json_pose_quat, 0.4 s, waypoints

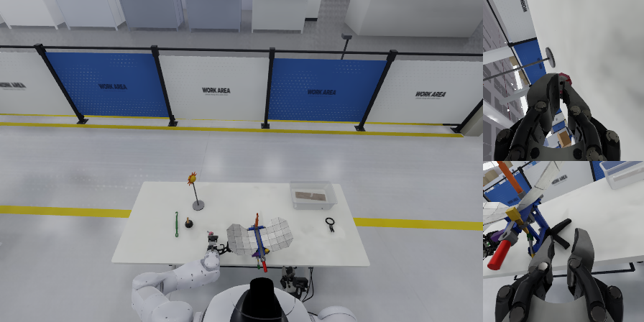R 310 -176 148, 99 13 2, 13 -91 -39, 27. L 508 223 63, 89 9 -44, -45 4 -89, 3. Camera -101 44 1323, 70 2 -71, 3 -100 0
{"right": {"position": [0.310, -0.176, 0.148], "rotation": [0.189, -0.692, 0.095, -0.690], "gripper": 0.027}, "left": {"position": [0.508, 0.223, 0.063], "rotation": [0.408, -0.604, 0.597, -0.335], "gripper": 0.003}}

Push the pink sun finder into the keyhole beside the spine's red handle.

{"left": {"position": [0.575, 0.259, 0.132], "rotation": [0.292, -0.565, 0.610, -0.472], "gripper": 0.000}}
